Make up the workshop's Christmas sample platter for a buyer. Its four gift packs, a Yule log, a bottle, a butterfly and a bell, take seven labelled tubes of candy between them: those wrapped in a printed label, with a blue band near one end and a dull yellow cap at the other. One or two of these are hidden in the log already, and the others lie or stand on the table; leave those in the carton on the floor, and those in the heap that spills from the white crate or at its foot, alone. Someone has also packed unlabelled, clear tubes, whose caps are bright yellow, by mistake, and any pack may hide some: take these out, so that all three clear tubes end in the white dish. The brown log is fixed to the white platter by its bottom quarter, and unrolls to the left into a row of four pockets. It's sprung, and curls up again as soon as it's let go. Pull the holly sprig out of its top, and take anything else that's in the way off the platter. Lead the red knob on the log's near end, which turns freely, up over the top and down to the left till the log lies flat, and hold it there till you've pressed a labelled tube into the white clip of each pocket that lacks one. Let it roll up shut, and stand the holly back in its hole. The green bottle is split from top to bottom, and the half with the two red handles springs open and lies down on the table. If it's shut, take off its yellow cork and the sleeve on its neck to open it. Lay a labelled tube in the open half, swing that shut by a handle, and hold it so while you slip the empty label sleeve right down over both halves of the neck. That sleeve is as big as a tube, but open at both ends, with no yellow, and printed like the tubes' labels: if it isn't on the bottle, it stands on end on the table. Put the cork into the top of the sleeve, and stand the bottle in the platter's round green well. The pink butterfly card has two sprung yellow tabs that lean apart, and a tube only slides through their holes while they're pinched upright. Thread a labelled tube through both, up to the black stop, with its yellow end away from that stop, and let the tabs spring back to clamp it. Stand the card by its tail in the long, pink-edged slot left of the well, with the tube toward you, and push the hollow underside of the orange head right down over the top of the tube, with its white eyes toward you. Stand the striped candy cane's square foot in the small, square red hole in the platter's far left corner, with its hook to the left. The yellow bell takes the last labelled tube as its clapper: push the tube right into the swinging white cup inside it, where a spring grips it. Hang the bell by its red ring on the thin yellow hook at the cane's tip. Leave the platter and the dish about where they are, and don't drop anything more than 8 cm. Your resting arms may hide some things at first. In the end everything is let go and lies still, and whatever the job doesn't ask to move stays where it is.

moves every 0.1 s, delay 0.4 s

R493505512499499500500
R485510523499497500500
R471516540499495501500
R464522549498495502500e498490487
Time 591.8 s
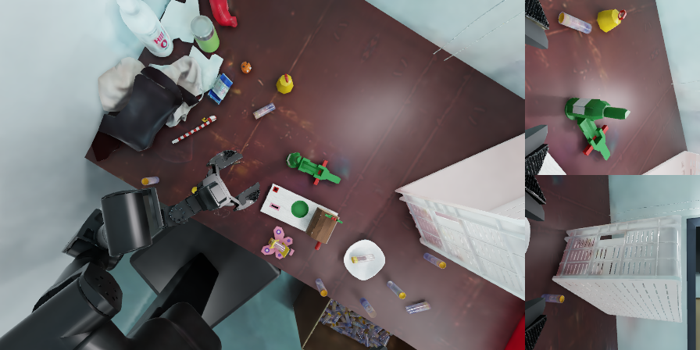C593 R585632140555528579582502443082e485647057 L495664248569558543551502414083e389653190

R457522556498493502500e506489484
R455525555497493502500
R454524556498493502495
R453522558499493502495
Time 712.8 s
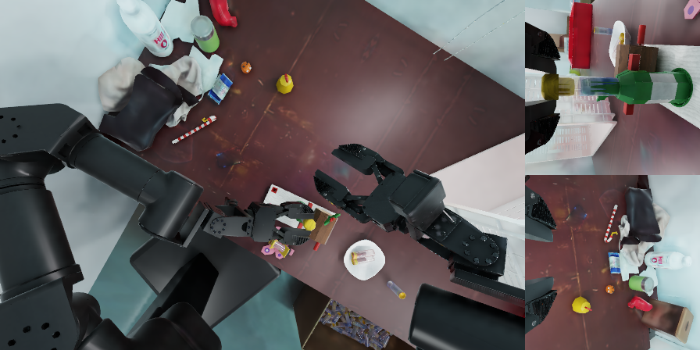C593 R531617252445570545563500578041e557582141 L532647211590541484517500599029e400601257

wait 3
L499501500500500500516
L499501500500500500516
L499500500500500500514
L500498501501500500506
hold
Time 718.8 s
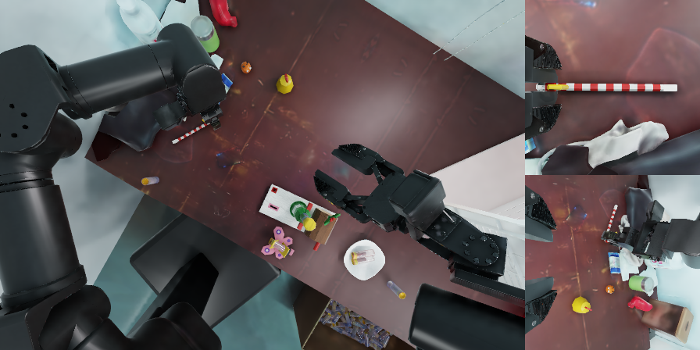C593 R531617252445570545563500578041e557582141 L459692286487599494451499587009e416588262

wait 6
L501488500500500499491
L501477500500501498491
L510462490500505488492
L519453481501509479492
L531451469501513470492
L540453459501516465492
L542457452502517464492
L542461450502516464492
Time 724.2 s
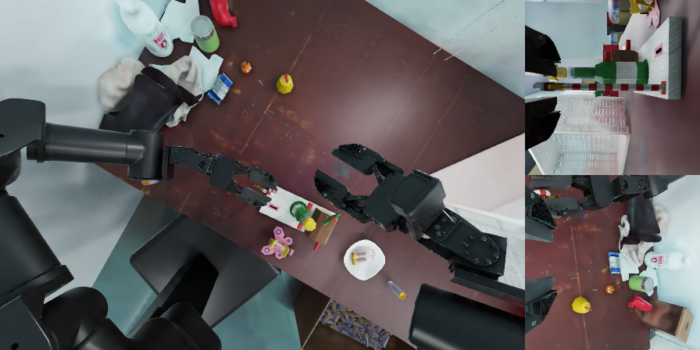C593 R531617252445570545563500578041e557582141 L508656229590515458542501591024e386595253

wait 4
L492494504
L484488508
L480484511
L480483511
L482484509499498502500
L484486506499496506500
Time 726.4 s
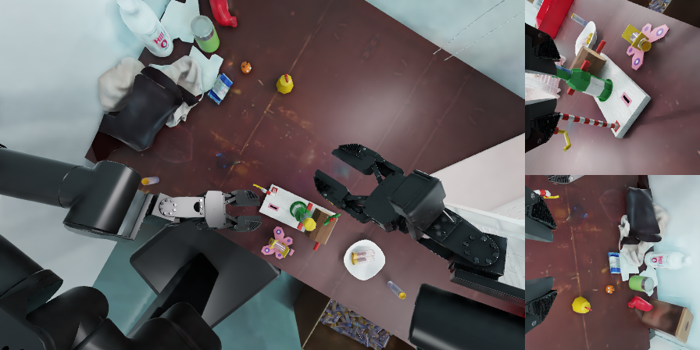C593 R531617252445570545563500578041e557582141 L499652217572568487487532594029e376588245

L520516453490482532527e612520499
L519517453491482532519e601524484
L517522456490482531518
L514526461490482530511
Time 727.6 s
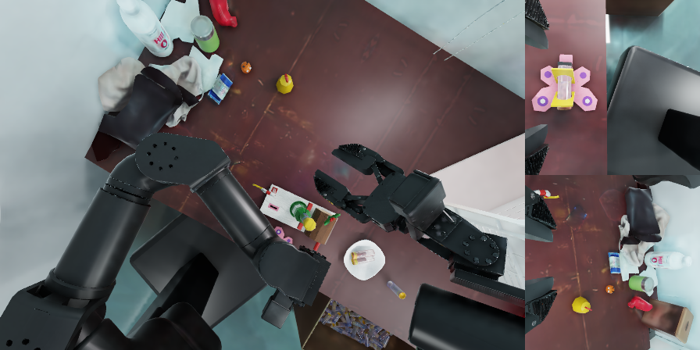C593 R531617252445570545563500578041e557582141 L515673180487597478415500552082e458605250

L499525499
L498533499501500501500
L498533498
L498531498
L498529499
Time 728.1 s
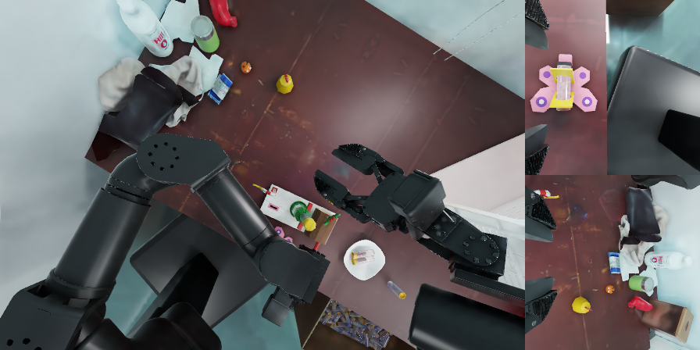C593 R531617252445570545563500578041e557582141 L515676180487597477414500552082e458607250

L499517500
L499506499
L500500499501501499486
L500500499501501499486
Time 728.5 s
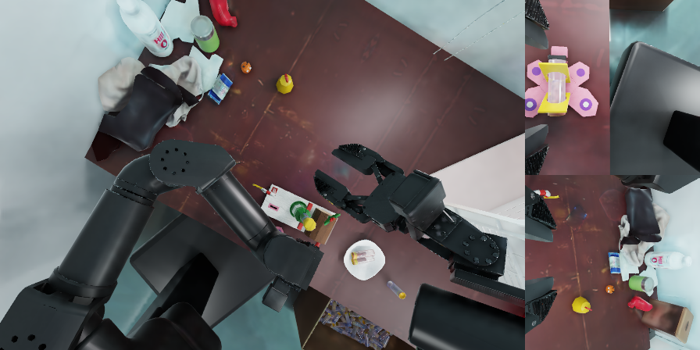C593 R531617252445570545563500578041e557582141 L515689180486597478414499551082e458611248

L500500499500501500487
L501500500500500500493
hold
hold
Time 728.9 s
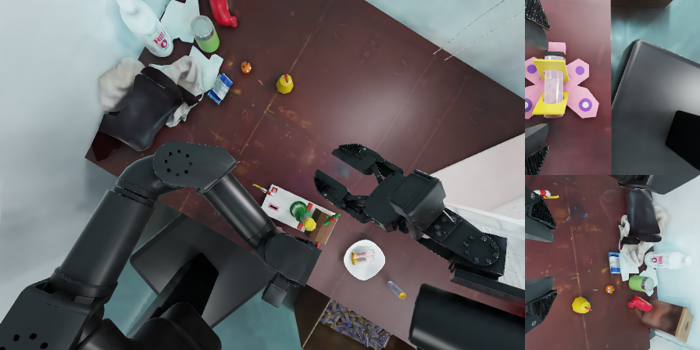C593 R531617252445570545563500578041e557582141 L514691180486597479414499552078e458612247

hold
hold
L500496500500500500489
L500493500500500500489
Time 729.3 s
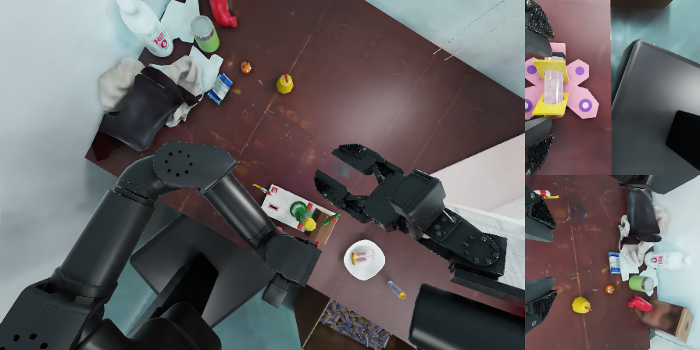C593 R531617252445570545563500578041e557582141 L514691180486597479414499552068e459612247

L500490500500500500479
L501490500500500500483
L501491500500500500477
L501492501500500500483
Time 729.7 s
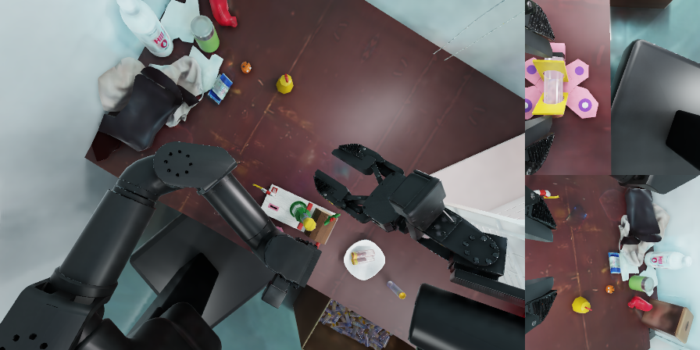C593 R531617252445570545563500578041e557582141 L514691180486597479415499552064e459612247

L501494500500500500477
L501496501500500500483
L500498500500500500481
L500499500500500500487
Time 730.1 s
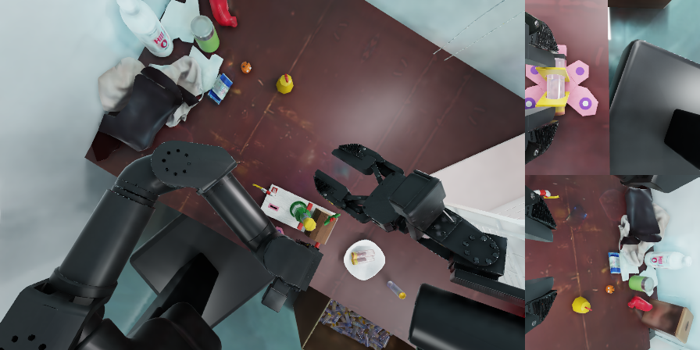C593 R531617252445570545563500578041e557582141 L514688180486597479415499552044e459611248

L500499500500500500492
L500499501500500500495
L500499500500500500495
L500499500500500500495
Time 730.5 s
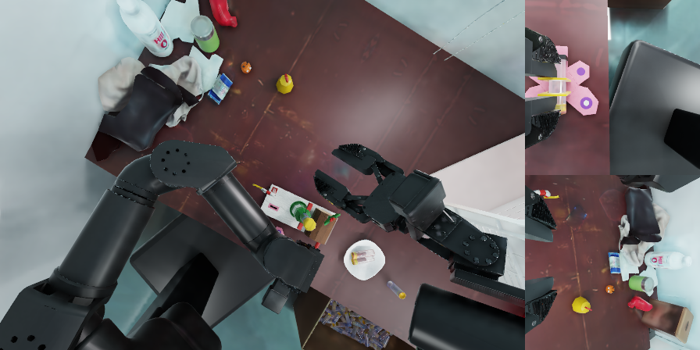C593 R531617252445570545563500578041e557582141 L514686180486597479415499552020e459610248

L500499500500500500505
hold
R505492489
R510484479
R517472466
R518465457
R521460453
R520460452
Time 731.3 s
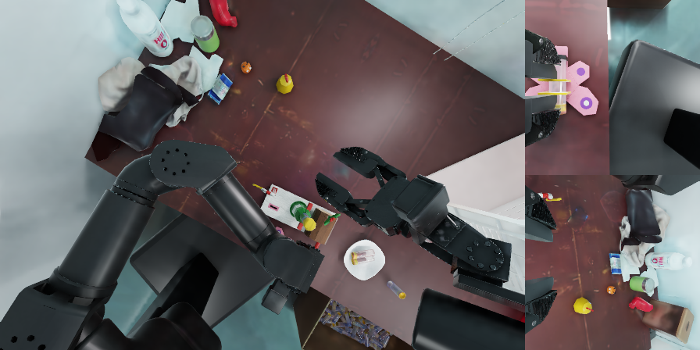C593 R533615249445571545563500577041e559581138 L514686180486597479415499552018e459610248

R521460451
R522460451
R522459451 L501489499499498500500
R522460451e502489469 L501478499498497501500
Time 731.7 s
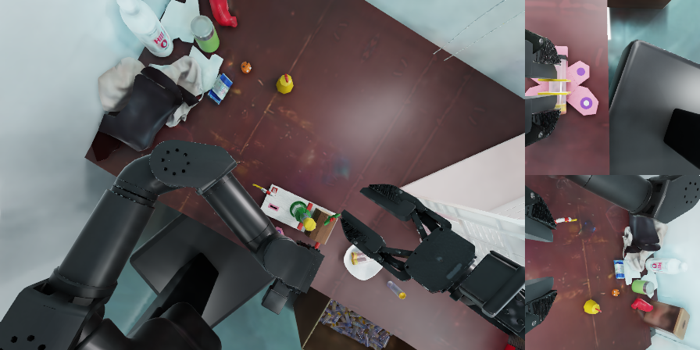C593 R542602232445570545563500577041e565575124 L514686180486597479415499552018e459610248

R521462454e500490472 L508472494493487506500
R519464457 L513471489489476511500
R515472468 L522476489488468514500
R512480478 L527480491489465515500
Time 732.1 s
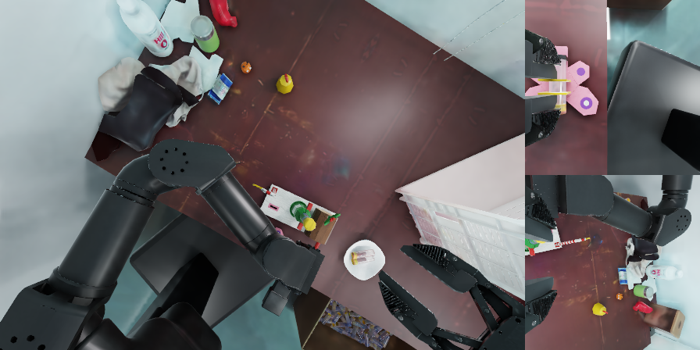C593 R550588214445570544563501578041e567570110 L514685179485597479414498551018e459610248

R505491490 L530483496491463516500
R502497497 L531484498493463516500
Re498492497 L530485502496463516500
Re497491496 L528485504498463517500
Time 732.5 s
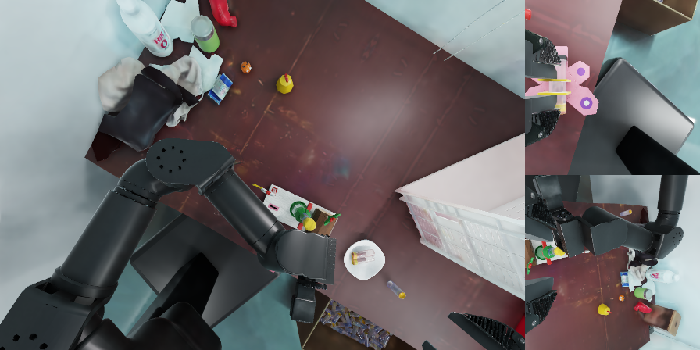C593 R558573196445570545563500578041e567566099 L520673176481589459402488518018e461611247

R503501500 L522486504499468516500
L517487502499472515500
L512490501500478513500
L508492499500483511500e515469500
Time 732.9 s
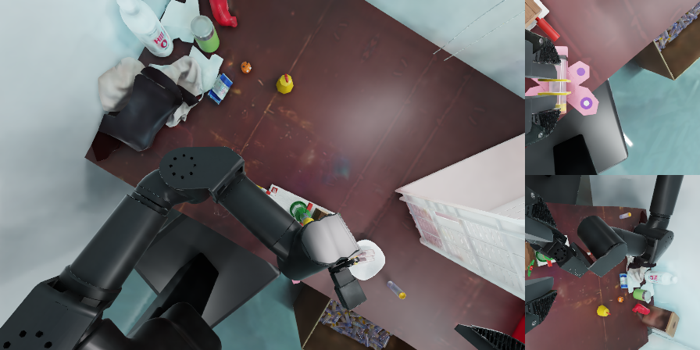C593 R559572194445570545563500578041e567564097 L532667177488582444412465467018e467613241

Re497491497 L506490501500486510500
Re497491497 L504491502500486510500
R502500500 L503493501500489508500
L501496501500492506500
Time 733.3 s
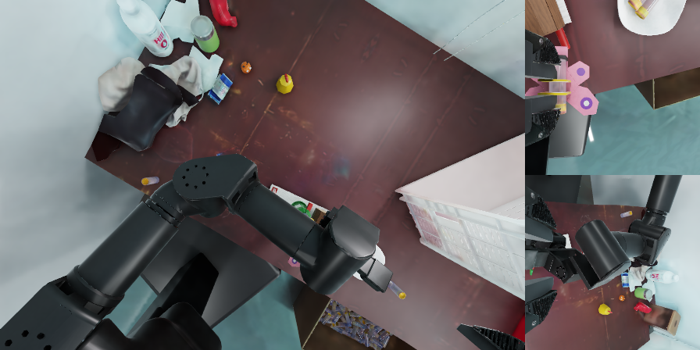C593 R559572194445570545563500578041e566563097 L537663178493580440439449440018e474610236

L500499500500496503500
hold
hold
L500502501
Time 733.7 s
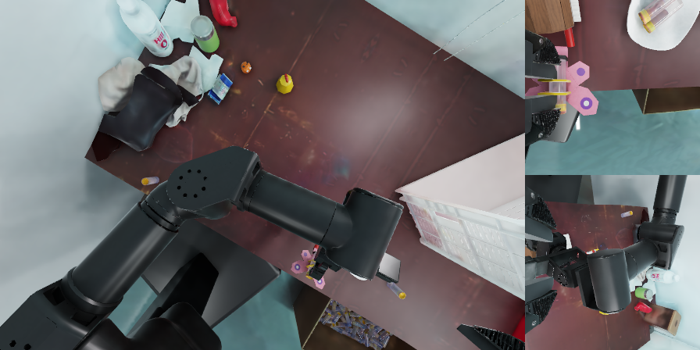C593 R560572194445571545563500578041e566561096 L539659178494578438456442431018e477599237

L500502501
hold
hold
hold
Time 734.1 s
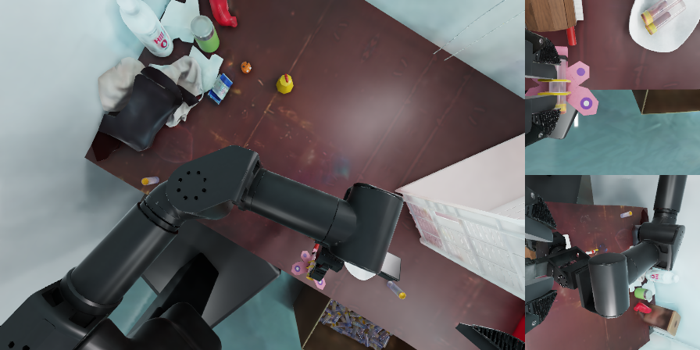C593 R559572194445571545563500578041e566561096 L538659178494578438458441430018e478598237

R494497491500493495500
R488495483501486490500
R475494469503478484500
R466496458504473480500
R462502456504470477500
R463510459504469476500
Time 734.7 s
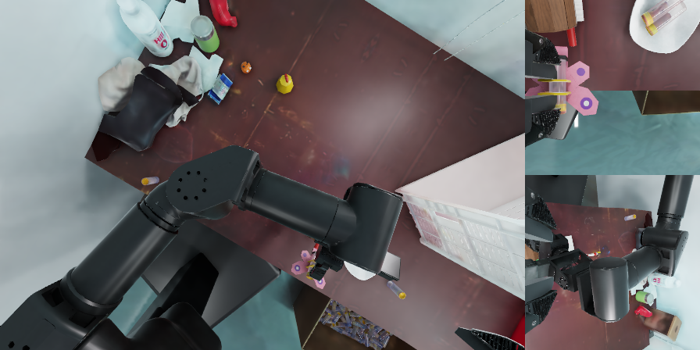C593 R558571192446573542558497582041e566561095 L538659178494578438459442430018e478598237

R467523464503469476500
R472532469503469476500e496505478
R476548476503469477500e497509481
R480557482503470477500
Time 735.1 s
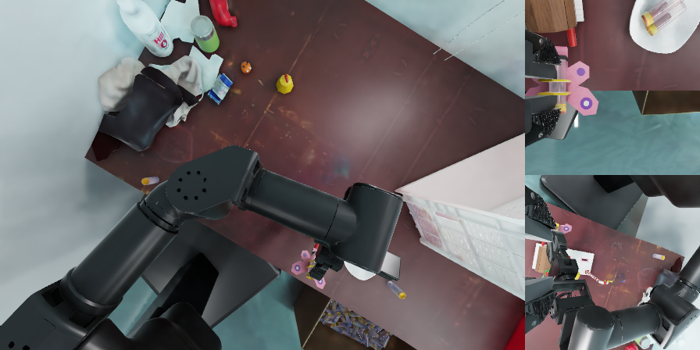C593 R547570178453583529526482595041e565561087 L538659178494578438459442430018e478598237

R484566488502472479500
R488570493501474481500
R492572497500477485494
R493572500500479487494
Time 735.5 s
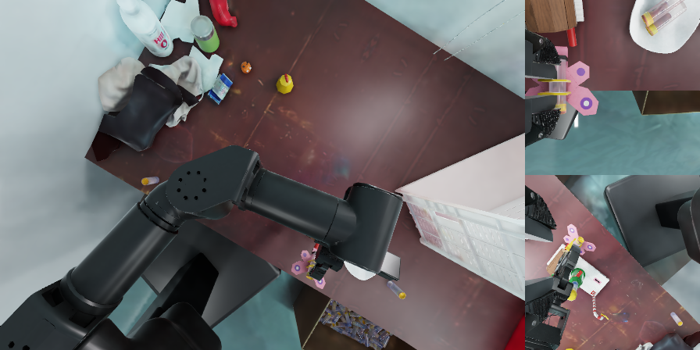C593 R536585165478596518470475592041e564564079 L538659178494578438459442430018e478598237

R496572503500482488494
R496571504500483489500
R497568505500485491500
R498565506499486493500
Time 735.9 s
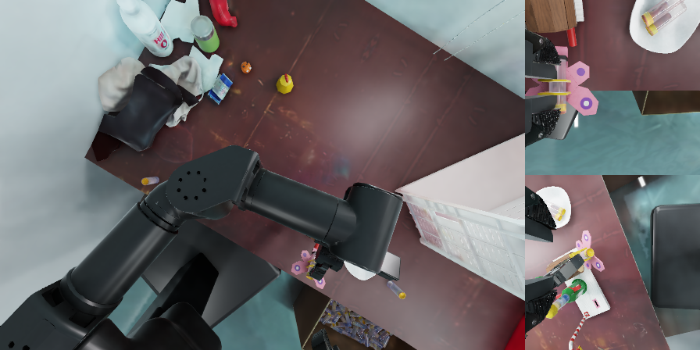C593 R533613164498598518435485574039e565571077 L538659178494578438459442430018e478598237

R498549504499490495500
R498535502499494497500e502521509
R499517501499497499500e501514505
R497507499
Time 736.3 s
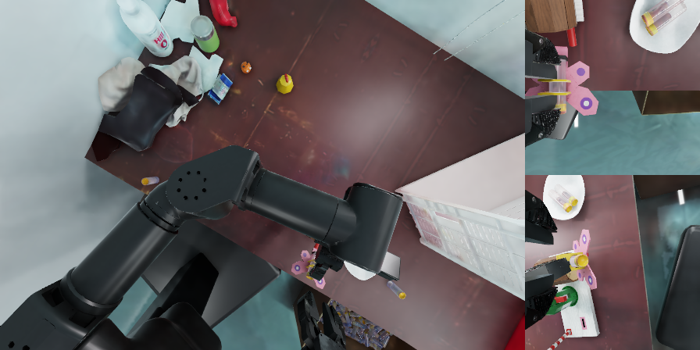C593 R534640168511597522418496557035e567580080 L538659178494578438459442430018e478598237

R501500501
hold
hold
hold
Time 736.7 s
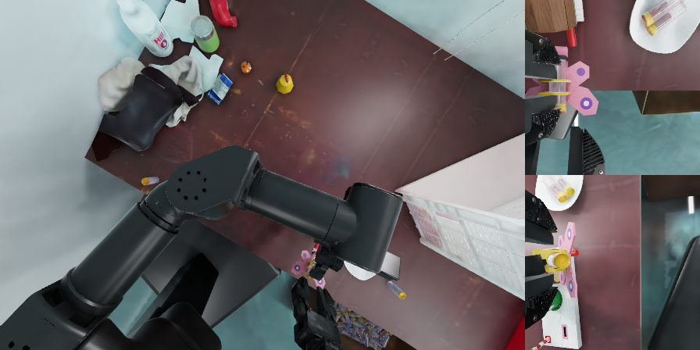C593 R534652169513597522414500551035e568586083 L538659178494578438459442430018e478598237

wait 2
R501510503500499498500
R502520506499499497500
R500525504
R501524503
R500514501
R499505499
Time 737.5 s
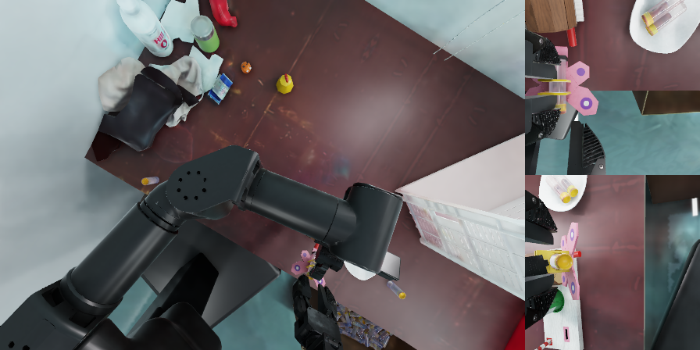C593 R535653170515596523414501550035e568587084 L538659178494578438459442430018e478598237

R499501500500500501475
R499501500500500501475
R500500500500500501480
R500500500500500500489
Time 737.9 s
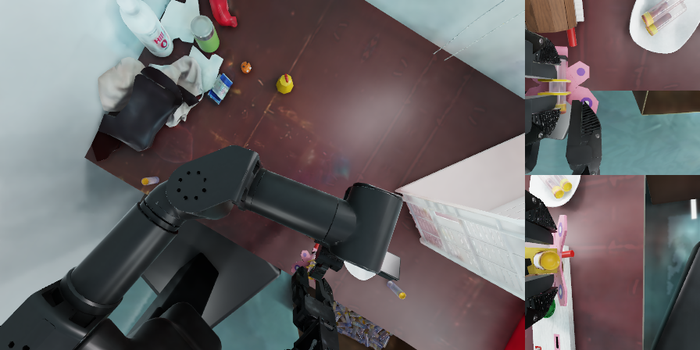C593 R535661172516596522413503550035e568591087 L538659178494578438459442430018e478598237

R500500500500500500489
R500500500500500500489
hold
hold
